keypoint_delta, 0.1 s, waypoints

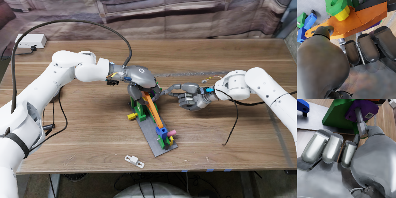R 87 767 570, -98 7 17, -6 -100 6, 16, tips -39 -149 234, -38 -176 234, -14 -141 137, 7 -140 130, 21 -146 122. L 6 743 500, 14 98 -13, 83 -4 56, 12, tips -55 159 216, -56 179 216, -25 149 131, -6 151 126, 10 156 118. Camera 877, 0 82 57, 100 0 0

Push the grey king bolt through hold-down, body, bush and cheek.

R498500499499484503501516501t500500500i500500500m500500500r500500500 L500500500490500493510499507t499499500i500500500
